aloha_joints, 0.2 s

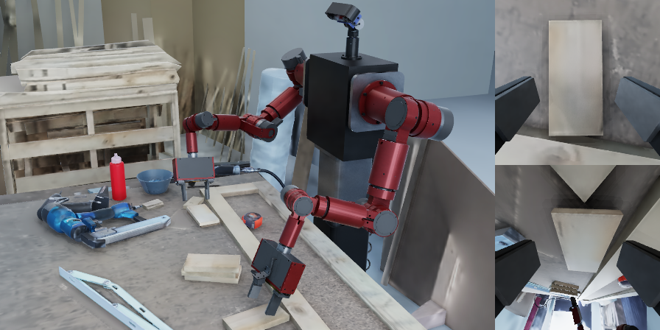R joints 151 -106 76 39 28 -87 -69, 512 -191 68, 6 44 -89, -100 -4 -9, 78. L joints -106 -83 99 -94 -2 85 -19, 524 516 57, 42 7 -91, 17 -99 0, 78. Camera 990 1675 893, -32 -88 -34, -94 34 0
[-1.855, -1.443, 1.725, -1.634, -0.035, 1.479, -0.325, 1.00, 2.643, -1.853, 1.319, 0.684, 0.492, -1.527, -1.212, 1.00]

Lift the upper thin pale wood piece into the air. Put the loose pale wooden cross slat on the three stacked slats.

[-1.855, -1.443, 1.725, -1.634, -0.035, 1.479, -0.325, 1.00, 2.665, -1.880, 1.338, 0.625, 0.493, -1.533, -1.189, 0.99]
